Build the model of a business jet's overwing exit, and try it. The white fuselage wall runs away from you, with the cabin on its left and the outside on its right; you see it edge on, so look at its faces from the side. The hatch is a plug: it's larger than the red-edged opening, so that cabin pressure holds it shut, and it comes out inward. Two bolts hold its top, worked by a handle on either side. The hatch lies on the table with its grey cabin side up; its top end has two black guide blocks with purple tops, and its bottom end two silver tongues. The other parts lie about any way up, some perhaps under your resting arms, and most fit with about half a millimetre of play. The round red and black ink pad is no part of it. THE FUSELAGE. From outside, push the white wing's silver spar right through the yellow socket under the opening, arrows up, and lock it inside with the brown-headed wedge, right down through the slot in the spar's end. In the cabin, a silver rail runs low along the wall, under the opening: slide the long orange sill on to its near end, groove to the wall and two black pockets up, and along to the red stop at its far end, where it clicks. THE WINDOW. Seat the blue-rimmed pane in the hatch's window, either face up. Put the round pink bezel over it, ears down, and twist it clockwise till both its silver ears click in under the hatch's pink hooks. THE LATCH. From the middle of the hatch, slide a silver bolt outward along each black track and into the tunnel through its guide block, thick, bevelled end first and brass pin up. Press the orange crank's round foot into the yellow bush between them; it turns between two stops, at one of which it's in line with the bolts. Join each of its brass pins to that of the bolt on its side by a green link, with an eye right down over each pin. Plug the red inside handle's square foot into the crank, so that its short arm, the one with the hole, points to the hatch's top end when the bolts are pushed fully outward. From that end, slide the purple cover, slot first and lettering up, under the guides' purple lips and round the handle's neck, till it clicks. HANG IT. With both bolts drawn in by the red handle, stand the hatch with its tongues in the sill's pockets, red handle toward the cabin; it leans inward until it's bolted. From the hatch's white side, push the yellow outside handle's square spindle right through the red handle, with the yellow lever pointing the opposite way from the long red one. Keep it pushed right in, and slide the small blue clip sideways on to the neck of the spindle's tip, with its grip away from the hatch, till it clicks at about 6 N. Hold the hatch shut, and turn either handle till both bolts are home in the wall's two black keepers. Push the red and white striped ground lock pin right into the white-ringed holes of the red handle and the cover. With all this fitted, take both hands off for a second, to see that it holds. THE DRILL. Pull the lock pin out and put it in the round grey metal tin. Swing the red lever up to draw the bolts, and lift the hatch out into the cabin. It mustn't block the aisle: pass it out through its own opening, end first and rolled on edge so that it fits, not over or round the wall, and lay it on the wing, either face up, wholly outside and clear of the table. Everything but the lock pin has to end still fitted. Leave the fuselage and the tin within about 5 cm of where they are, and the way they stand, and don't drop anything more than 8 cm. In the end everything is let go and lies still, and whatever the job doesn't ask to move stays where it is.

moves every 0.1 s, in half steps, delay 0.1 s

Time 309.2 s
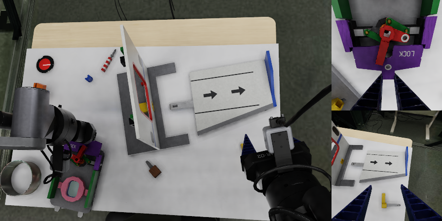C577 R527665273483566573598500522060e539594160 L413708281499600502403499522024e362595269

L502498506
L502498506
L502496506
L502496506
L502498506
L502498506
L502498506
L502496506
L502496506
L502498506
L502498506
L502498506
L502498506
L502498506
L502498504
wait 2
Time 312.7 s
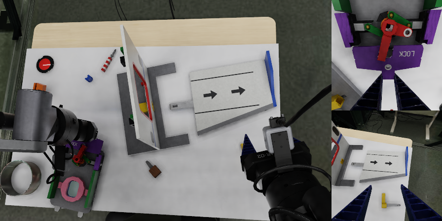C577 R527665273483566573598500522060e539594160 L414707282499600506402498522024e362596269

L494504490
L491504488e490508491
L491504488498500498490e485506489
L494504490496498496490
L496502494
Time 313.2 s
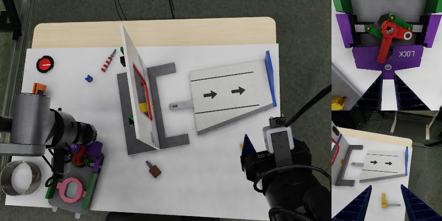C577 R527665273483566573598500522060e539594160 L414707281500600505402499522024e361597268

L496500494
L496500494
L496502492
L496502492
L496502492498500502490
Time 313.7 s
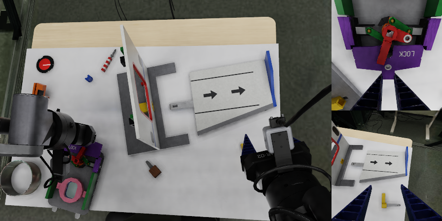C577 R527665273483566573598500522060e539594160 L414707280501600505402500522023e360596267

L494502490
L495502488
L495502488
L493502486
L494502490
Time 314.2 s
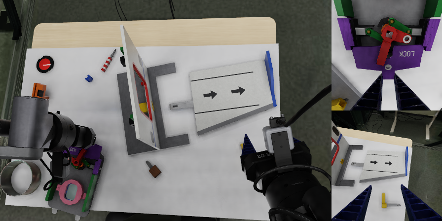C577 R527665273483566573598500522060e539594160 L414707278500600505402499522023e360597267

L494502494
L496502496
L496502496
L496502496
L496502496
L496502496
L496500498
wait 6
L500500504
L502500508
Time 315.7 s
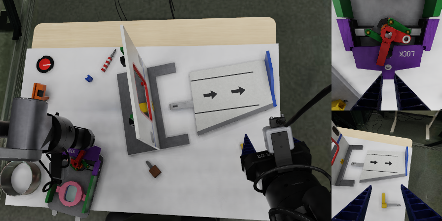C577 R527665273483566573598500522060e539594160 L413708277500600504402499522024e359597267

L503500512
L507500514
L507500512
L506500510
L504500508
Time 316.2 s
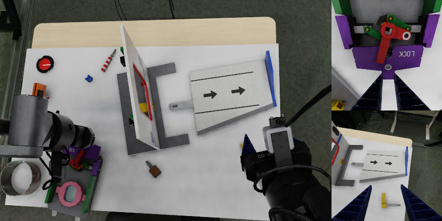C577 R527665273483566573598500522060e539594160 L413708278499600503402499522024e360596267

L504498506
L504498506
L504498506
L504498506
L504500506
L504500504
L502500504
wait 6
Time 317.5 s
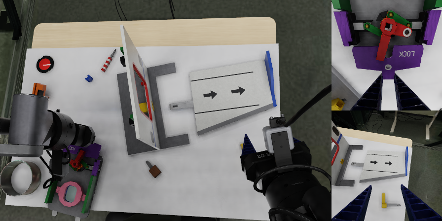C577 R527665273483566573598500522060e539594160 L413708279500600504402499522024e360596268

hold
L502502498494500504490
L502502498488500509490
L500502504492500506490
L496500506
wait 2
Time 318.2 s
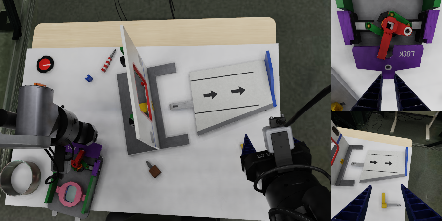C577 R527665273483566573598500522060e539594160 L413708279496600499402497522024e363596269

hold
L498498496
L497498490
L498498492504502500490
L496500496508502502490
L494502492508500502490
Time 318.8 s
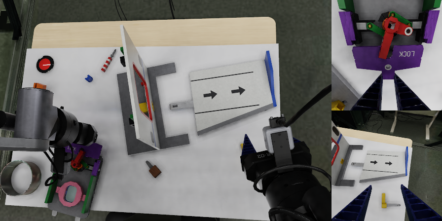C577 R527665273483566573598500522060e539594160 L414707279497600501403496522024e363596269

L498502492508500500490
L495502490
L495504488
L493504488
L493504488
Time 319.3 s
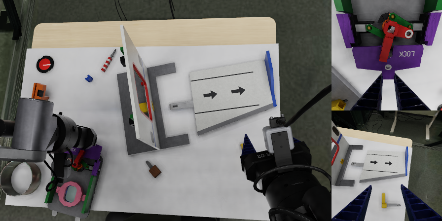C577 R527665273483566573598500522060e539594160 L413707278497600506403496522024e362597268

L493504488498500498490
L494502492498500496490
L496502492
L497502490e492508490
L497502488e494510490
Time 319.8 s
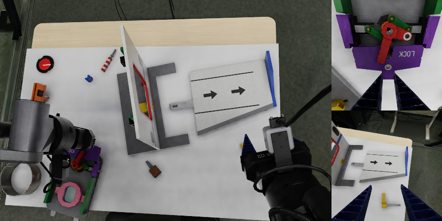C577 R527665273483566573598500522060e539594160 L413707277499600505403498522024e360597267

L495502490
L496502492
L496502492498500504490
L495502490
L497502488
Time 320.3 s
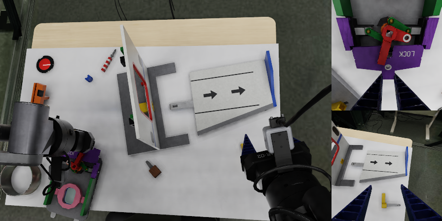C577 R527665273483566573598500522060e539594160 L412707276498600505403497522024e359598266

L497502488
L497502486
L495502488
L495502490
L496504494
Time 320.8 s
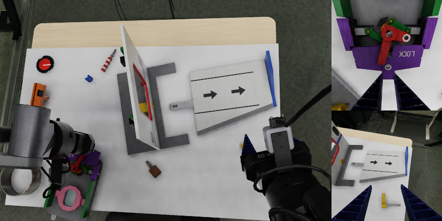C577 R527665273483566573598500522060e539594160 L413707274498600505403497522024e359598266

L496504494
L496504494
L498502496
L498502496
L498502496
L496502496
L496502496
L498502496
L498502496
L498502496
L498502496
L498502496
L498502496
L498502496
L500502502
L500502508
L501502512
L501500512
L501498510
L501498510
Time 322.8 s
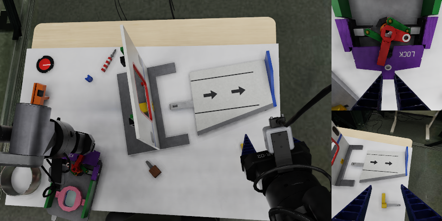C577 R527665273483566573598500522060e539594160 L412708274497600504403496522024e360598266

L500498508
L500498508
L502498508
L502498508
L500498508
L503498512496500500490
L505498514494500502490
L507498516
L506498508
L502498506
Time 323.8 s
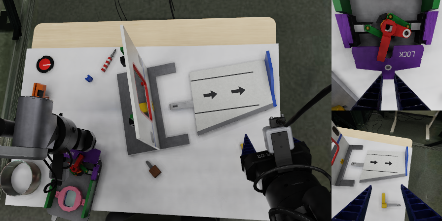C577 R527665273483566573598500522060e539594160 L412708276496600501403496522024e361598267

L502498506
L502498506
L502498506
L504498506
L504498504
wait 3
L500498498
L500498496500498498490
L498500494
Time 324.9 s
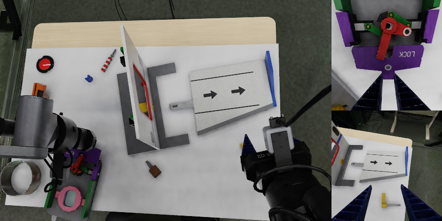C577 R527665273483566573598500522060e539594160 L413708276496600501403496522024e362598267

L496502494
L496502494504500500490
L496500496508500500490
L494502492508500502490
L494502492508500502490
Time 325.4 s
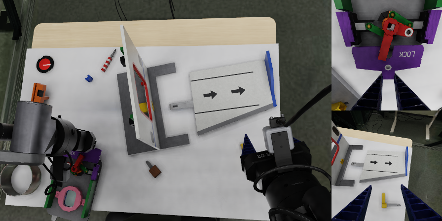C577 R527665273483566573598500522060e539594160 L413707276497600505402496521024e360598266

L495502490
L497502488
L495502490
L493502488
L494502490498500498490
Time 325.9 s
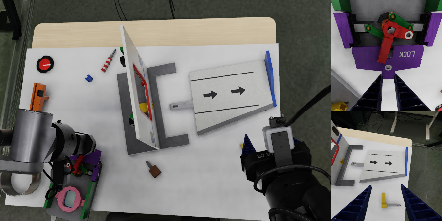C577 R527665273483566573598500522060e539594160 L413707275497600509402495521024e360599265

L494502494498500496490
L496502494
L495502490
L495502490
L495502490
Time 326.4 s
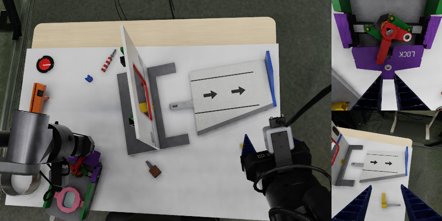C577 R527665273483566573598500522060e539594160 L413707274499600508402497522024e358599265

L494502490
L493502488498500504490
L491502488
L493504486
L495502486
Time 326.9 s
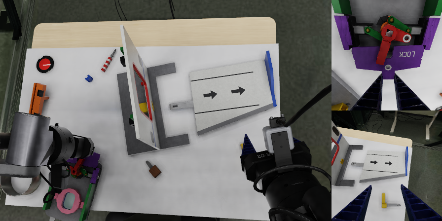C577 R527665273483566573598500522060e539594160 L412707273498600508402496521024e358599265

L495502484496500500490
L495504488
L494502494
L494502496
L496502496
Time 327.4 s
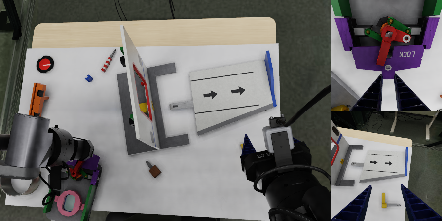C577 R527665273483566573598500522060e539594160 L412707271498600506402497521023e358599264

L498502496
L496502496
L498502496e496506492
L498502496
L496502496
L496502498
L496500500
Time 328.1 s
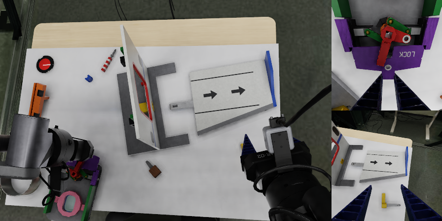C577 R527665273483566573598500522060e539594160 L412708271498600506402497522024e358600264

L496500500
L496500500
L496502498
L496502498
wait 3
L498500504
L501500510
L501500514
L501500512
L500500508
L500500504
L500500504
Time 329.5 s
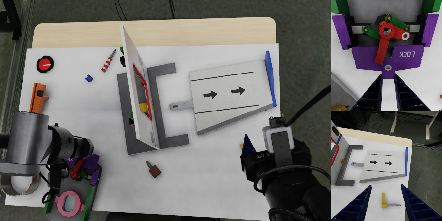C577 R527665273483566573598500522060e539594160 L412708272498600506402497521024e358600264

L500500504
L500500504
L500500504
L500500504
L504500506496500502490
L506500508492500502490
L506500508
L506500504
L506500498
L504498498
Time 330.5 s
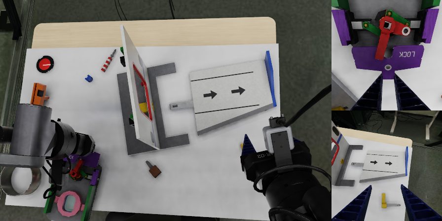C577 R527665273483566573598500522060e539594160 L412708273496600502402496521024e360599265

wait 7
L500500498
L500500496
L498500494
L496500492498500500490
L494502492502500502490
L496502494506500502490
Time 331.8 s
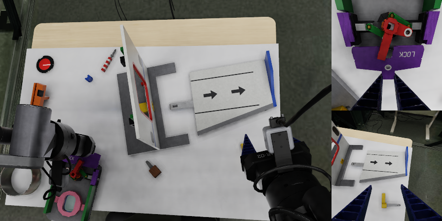C577 R527665273483566573598500522060e539594160 L413707272497600503402497521024e359599265

L498504492508502500490
L498504492508502500490
L495504488
L493502488
L495502490
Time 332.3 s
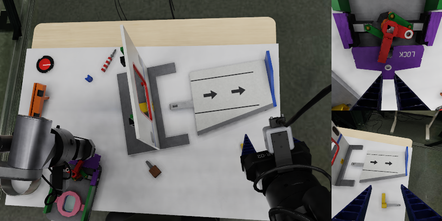C577 R527665273483566573598500522060e539594160 L413707272497600509402496522024e359601264

L493502488
L494504490500500498490
L494504492498500496490
L494504492
L494502490
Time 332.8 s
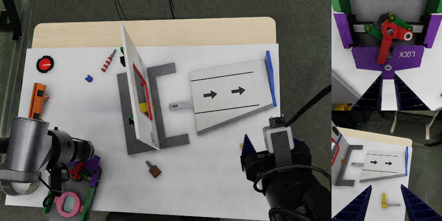C577 R527665273483566573598500522060e539594160 L412707271499600508402498522024e357600263

L495502488
L495504488
L494504490
L494504490498500504490
L493504486
